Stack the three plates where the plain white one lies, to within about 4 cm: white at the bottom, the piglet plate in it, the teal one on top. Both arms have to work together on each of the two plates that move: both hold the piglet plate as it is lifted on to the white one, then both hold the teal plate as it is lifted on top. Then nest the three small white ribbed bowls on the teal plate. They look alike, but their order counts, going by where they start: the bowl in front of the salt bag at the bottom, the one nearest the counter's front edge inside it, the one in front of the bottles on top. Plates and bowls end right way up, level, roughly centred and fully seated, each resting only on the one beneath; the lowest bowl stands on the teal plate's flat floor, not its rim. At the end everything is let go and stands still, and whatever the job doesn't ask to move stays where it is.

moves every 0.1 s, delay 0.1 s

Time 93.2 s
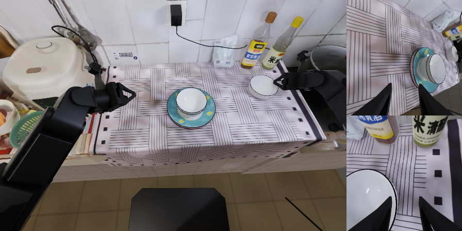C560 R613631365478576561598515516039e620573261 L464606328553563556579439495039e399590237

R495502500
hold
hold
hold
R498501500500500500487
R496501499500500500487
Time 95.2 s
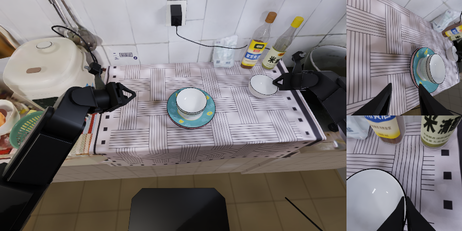C560 R609632366477575561597515517003e619574261 L464606328553563556579439495039e399590237

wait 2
R502500499
R502500499
R502500499
R501495499
R501491499
R498483499
R496476500
R492467501503500499498
R492460502504501499498
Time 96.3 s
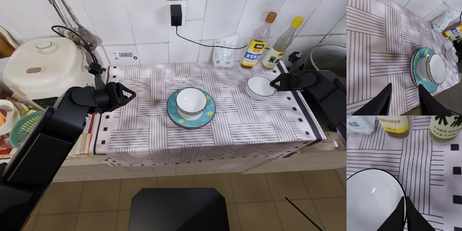C560 R605630363477578557597517517003e619576259 L464606328553563556579439495039e399590237

R484459500505500500498
R479461499505499500498
R475464497504499500498
R474465497504499499498
R470467497505499500498
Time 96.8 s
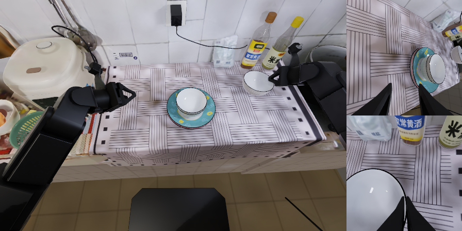C560 R596619359478579558597516515003e619578254 L464606328553563556579439495039e399590237

R469469496505499500498
R465473495504498501498
R463475495504498501498
R464477495504499500498
R461480493503498500498
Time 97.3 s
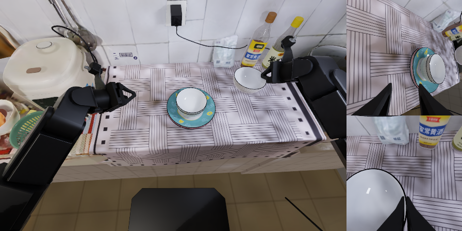C560 R582610355479578559598516515003e617582253 L464606328553563556579439495039e399590237

R459482492503497500498
R458484492503497500498e481515504
R459487491502498501498e480515504
R459487492502499502498
R462487492503498500498
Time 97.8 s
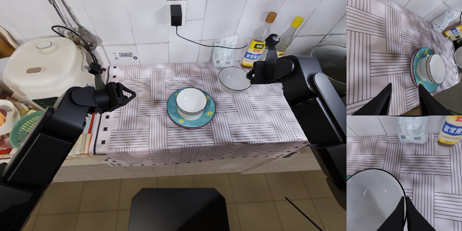C560 R565605350479578559598516515003e609588254 L464606328553563556579439495039e399590237

R460487492503498501498
R459489490502498501498
R459490490502498501498
R460490491503498500498
R460491491503498501498
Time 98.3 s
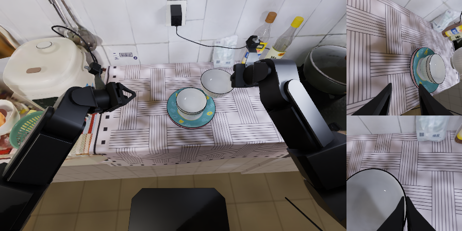C560 R549603345479577560598515515003e600593256 L464606328553563556579439495039e399590237

R459494490502498501498
R461498490e482504510
R468507492e488503505
R479511496502497499498
R487513499
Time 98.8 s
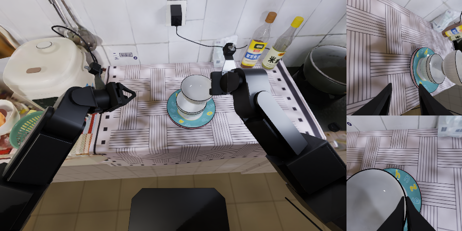C560 R532605339477576561597516517003e592596258 L464606328553563556579439495039e399590237

R494511500
R496510501
R498508503
R498510503
R497510502
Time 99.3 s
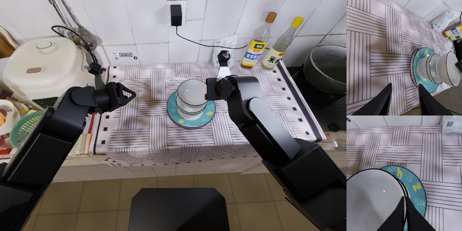C560 R530610339477576561597515517003e590598256 L464606328553563556579439495039e399590237

R497508502
R496507501
R496507502
R496507502
R497504502
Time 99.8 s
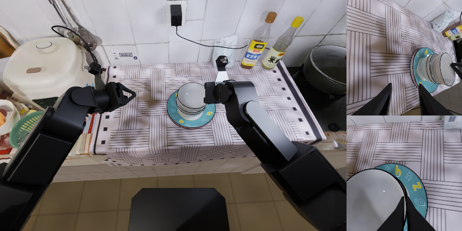C560 R530614339478576561597515517003e590599254 L464606328553563556579439495039e399590237

R497501502
R497499502
R497498502
R498498503
R498498502
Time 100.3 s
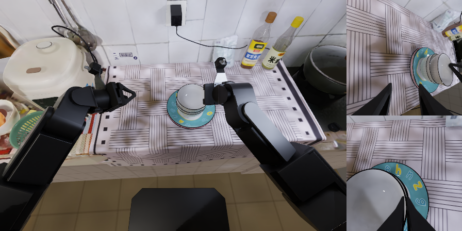C560 R530616338478576561597515517003e589599254 L464606328553563556579439495039e399590237

R499498502
R500497502
R501497502
R501497502
R501497502
R501498502
R501499501
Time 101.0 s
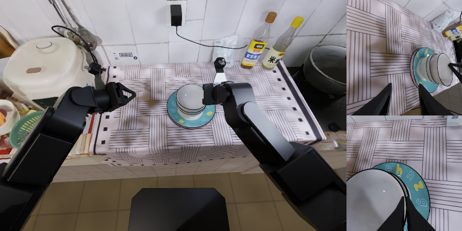C560 R529616339477576561597515517003e589599254 L464606328553563556579439495039e399590237

hold
hold
R501503501501501500498
R501507502502501499498
R500510499
R499512496
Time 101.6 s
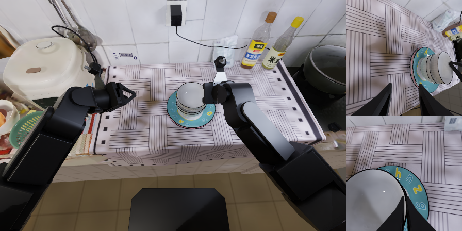C560 R530615340478574563598514517003e589599255 L464606328553563556579439495039e399590237

R498510496
R499510495
R498509495
R498508494
R498508494498499500514
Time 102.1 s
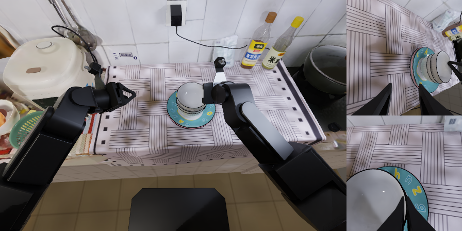C560 R530616341479574564598514517003e589599255 L464606328553563556579439495039e399590237

R498508494498499500512
R499508494498500500510
R500507495
R499505496
R499502499
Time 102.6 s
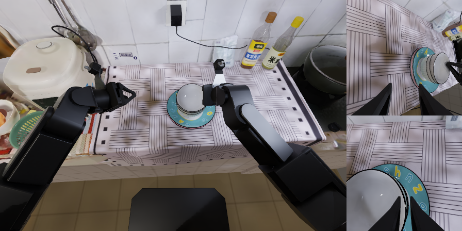C560 R529617340478575563598514517014e589599254 L464606328553563556579439495039e399590237

R500497499499500500513
R501492499499500500513
R503480501501500500517
R504469504502500500511
R511461507504500500510
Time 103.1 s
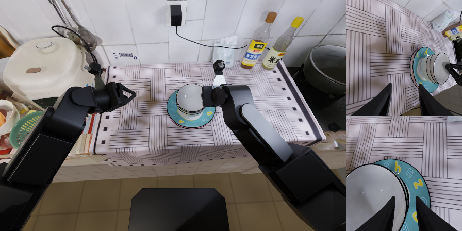C560 R529617338478578559598515516033e589599254 L464606328553563556579439495039e399590237

R517457509506500501506
R525461506505500500500
R531463506504501499500
R522471508504502499500
R512479508505501500500
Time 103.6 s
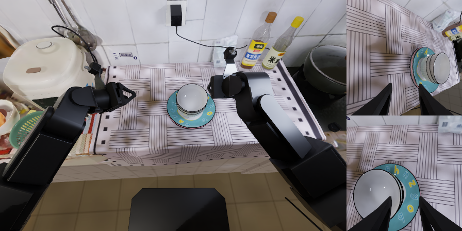C560 R534606337477578559597515518040e594596256 L464606328553563556579439495039e399590237

R507487505503501500500
R508489504
R507489505503501500500
R507489505503501500500
R507491504
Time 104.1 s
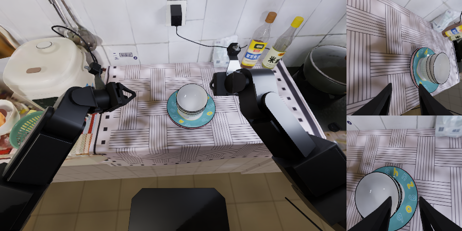C560 R536603338477576560597515518040e595595257 L464606328553563556579439495039e399590237

R505493504
R502496502
hold
hold
hold
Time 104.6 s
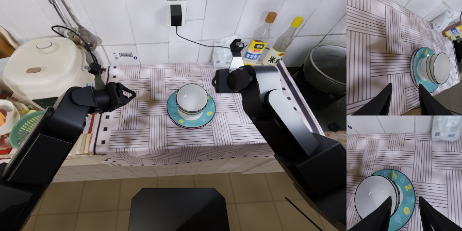C560 R537601339478575562597514517040e596595257 L464606328553563556579439495039e399590237

R495507497504500499500
R488514493507500499500
R482526484505499499500
R477533479503498499500
R478531484
R483529489499498500500
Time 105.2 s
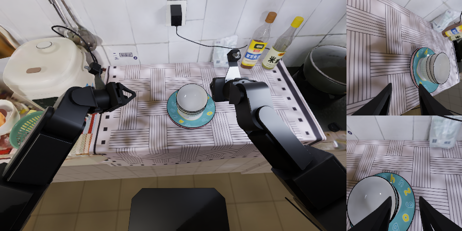C560 R535605338481566573598510517040e595598251 L464606328553563556579439495039e399590237

R490527493
R490525495496499499490
R489521499496499500490
R488516501497499501495
R488515501497498501500
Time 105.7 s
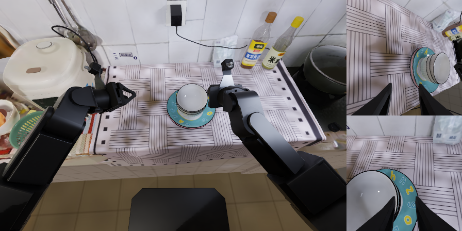C560 R534612338481566573598509517030e593599249 L464606328553563556579439495039e399590237

R489513502
R490511504
R489510505
R489508503
R491507500
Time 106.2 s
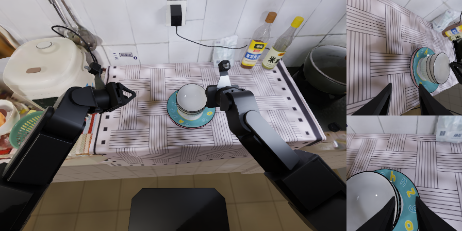C560 R533615340481566572598509518030e592600250 L464606328553563556579439495039e399590237

R491506498
R491505498
R491505498
R491505498
R492504498
R495503499
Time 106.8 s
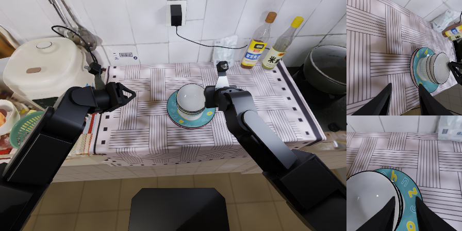C560 R531616340480567571598509519030e591600250 L464606328553563556579439495039e399590237

R498501500
hold
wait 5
R497502499500500500491
R494504499500500500491
R495503499500500499495
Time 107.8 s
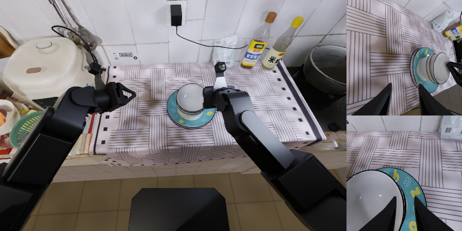C560 R530617340479567571598510519023e590600250 L464606328553563556579439495039e399590237

R499502499500501499480
R502500500501501499480
R501500500501500500493
hold
hold
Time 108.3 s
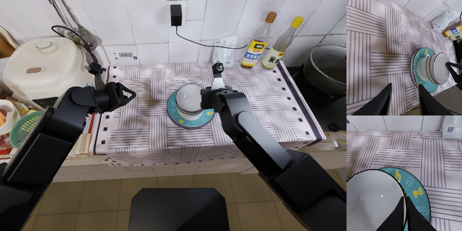C560 R529617340480567571598509519004e589600251 L464606328553563556579439495039e399590237

hold
R501498499498500500497
R501494499496500501497
R501492500493500502497
R500489500493501503497
R500487503495501503497
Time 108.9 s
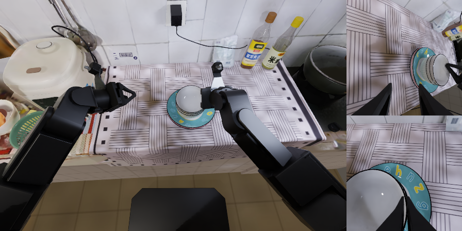C560 R529618338479574565598511518004e589600252 L464606328553563556579439495039e399590237

R499485505497500504497
R500485506
R500487506
R500488505
R500489505
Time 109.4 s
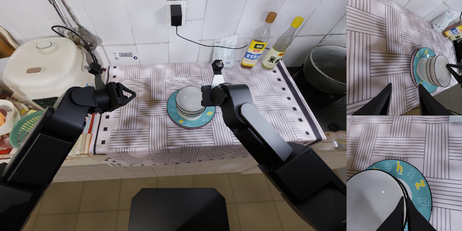C560 R528618338478578559597514518004e589599255 L464606328553563556579439495039e399590237

R500488505
R500490504
R500494502
hold
hold
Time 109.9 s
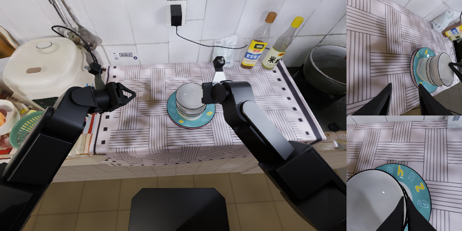C560 R528615339477576561597515517004e589599255 L464606328553563556579439495039e399590237

hold
R500502498
R501505496499500500497
R501506495
R501510495
R502511496
